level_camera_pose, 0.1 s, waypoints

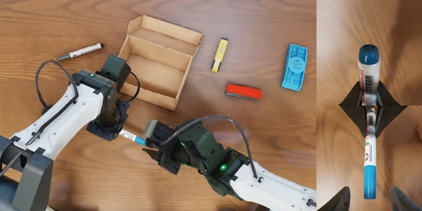R 2 815 179, -72 61 32, 40 -1 92, 41. L -88 838 221, 12 99 -7, 42 2 91, 14. Camera 914, 3 95 32, 100 -3 0
R501704295428561532540499592041 L478709305512599493542502591014

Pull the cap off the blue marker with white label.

R499708296429563532541500591040 L478709305512599492542502591000
